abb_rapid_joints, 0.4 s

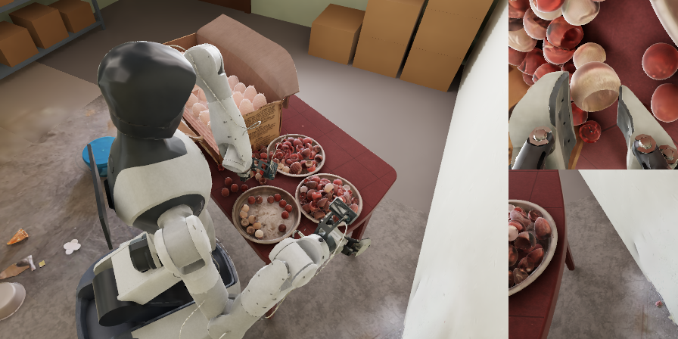R joints -80 -58 120 -130 -35 -7 77, 458 -344 288, 93 25 -27, 26 -97 -3, 126. L joints 136 94 -132 -120 -58 42 -33, 324 120 82, 31 34 -89, -58 -67 -46, 27. Camera 3 -717 1123, 25 61 -75, 93 -38 0
T_ROB_R: MoveAbsJ [-80.4,-58.0,120.0,-130.3,-35.2,-7.0,77.4], vmax, fine, tool0;
T_ROB_R: g_MoveTo 126.2;
T_ROB_L: MoveAbsJ [135.6,94.4,-132.4,-119.8,-57.9,41.9,-33.4], vmax, fine, tool0;
T_ROB_L: g_MoveTo 26.5;

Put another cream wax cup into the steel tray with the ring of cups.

T_ROB_L: MoveAbsJ [133.8,94.2,-133.3,-120.1,-55.8,37.9,-35.4], vmax, fine, tool0;
T_ROB_L: g_MoveTo 10.3;
